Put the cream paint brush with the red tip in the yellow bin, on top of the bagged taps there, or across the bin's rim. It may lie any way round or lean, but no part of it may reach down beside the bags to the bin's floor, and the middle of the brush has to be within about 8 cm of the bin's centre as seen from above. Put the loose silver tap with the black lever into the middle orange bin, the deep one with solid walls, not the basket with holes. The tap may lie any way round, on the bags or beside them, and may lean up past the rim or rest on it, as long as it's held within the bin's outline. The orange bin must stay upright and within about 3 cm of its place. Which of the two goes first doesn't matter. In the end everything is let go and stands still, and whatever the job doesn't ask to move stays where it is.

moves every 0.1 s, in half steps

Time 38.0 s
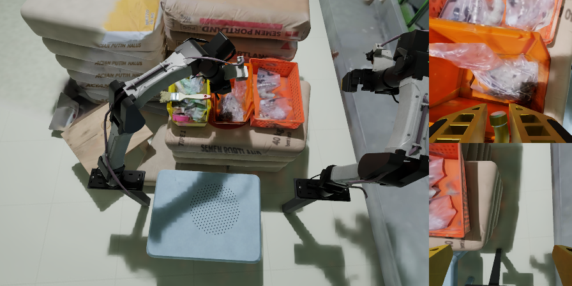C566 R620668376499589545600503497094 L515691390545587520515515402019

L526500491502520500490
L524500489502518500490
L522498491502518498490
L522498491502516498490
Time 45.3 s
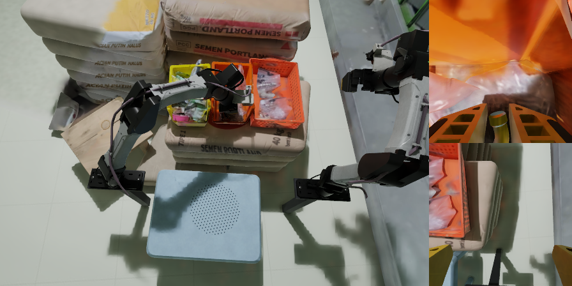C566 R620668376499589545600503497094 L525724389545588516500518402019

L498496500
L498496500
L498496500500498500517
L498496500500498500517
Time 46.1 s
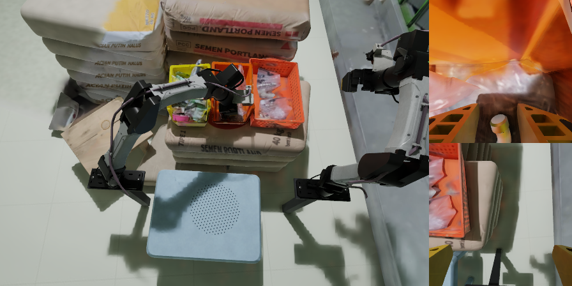C566 R620668376499589545600503497094 L525724389545588516500518402034

L500474500
L500452500
L502424502
L512400509506500492500
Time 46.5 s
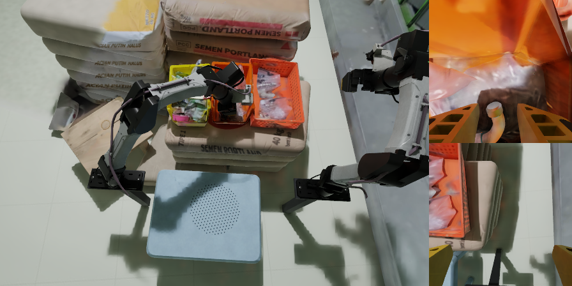C566 R620668376499589545600503497094 L523720387541590514500515401034

L517388511506500490500
L515386511506500490500
L512392509506500490500
L508408506504500492500
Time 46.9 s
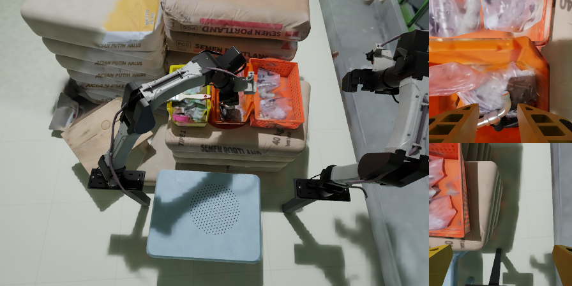C566 R620668376499589545600503497094 L524702388543589516500517401034

L496426498502500494507
L486440493502500496507
L471448481500500498516
L463430476502500496513
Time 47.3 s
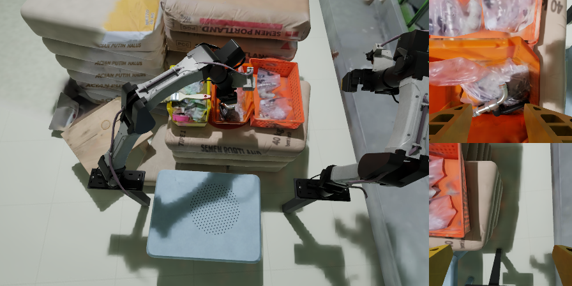C566 R620668376499589545600503497094 L521695385542590515500516401050

L453414470504500492519
L446414464504500492514
L444428463502500496520
L444442463500500498514
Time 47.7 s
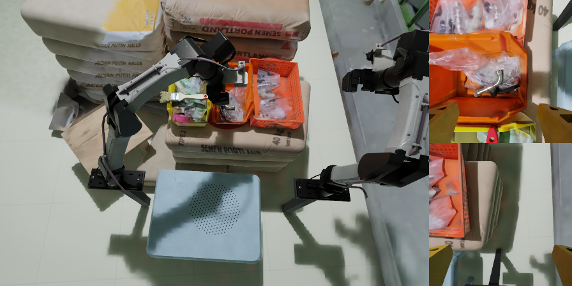C566 R620668376499589545600503497094 L513683380545588516500518402076

L463464476500500498506
L479480487
L490492494
L494500496
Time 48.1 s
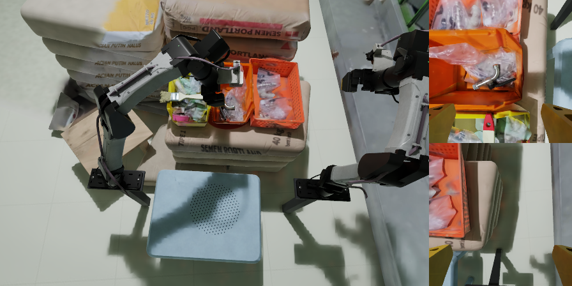C566 R620668376499589545600503497094 L509680378545588516500518402079

L496496498
L496494498
L496492498
L496492498
L496492498
L496492498
L496492498
L496492498
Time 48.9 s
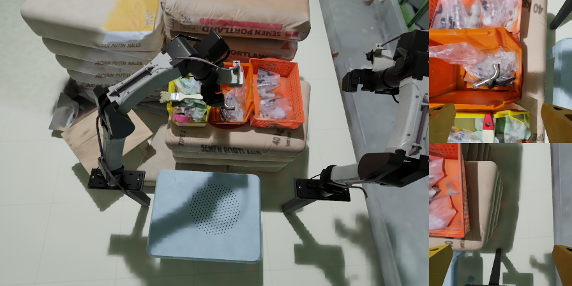C566 R620668376499589545600503497094 L509679378545588516500518402079

L498494498
hold
hold
hold
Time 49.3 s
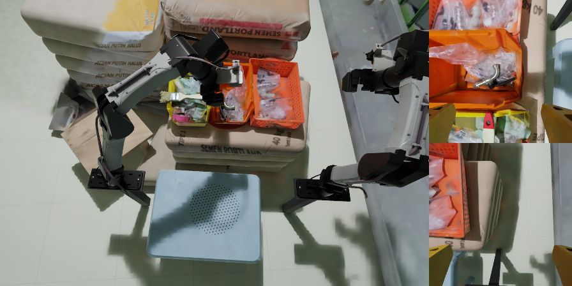C566 R620668376499589545600503497094 L509679377545588517501519402079

hold
hold
hold
hold
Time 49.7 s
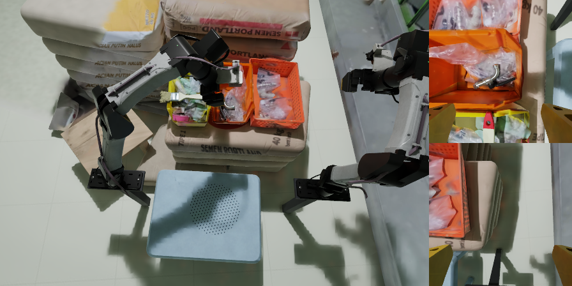C566 R620668376499589545600503497094 L509679377545588517501518402079

hold
hold
hold
hold
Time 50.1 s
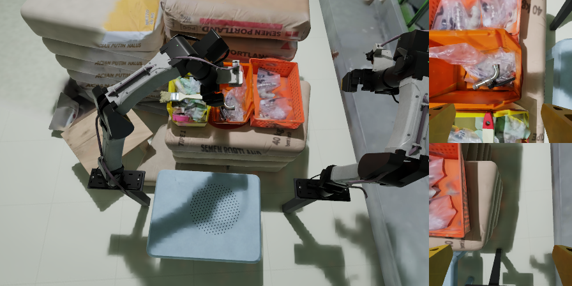C566 R620668376499589545600503497094 L509679377545588516500518402079

hold
hold
hold
hold
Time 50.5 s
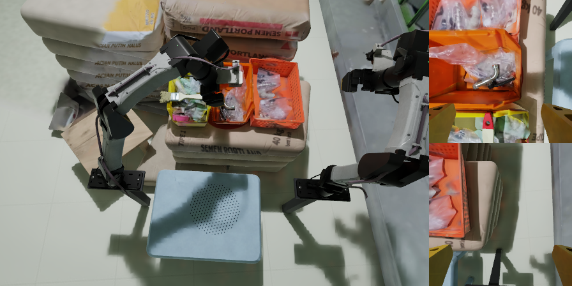C566 R620668376499589545600503497094 L509679377545588516500518402079

done
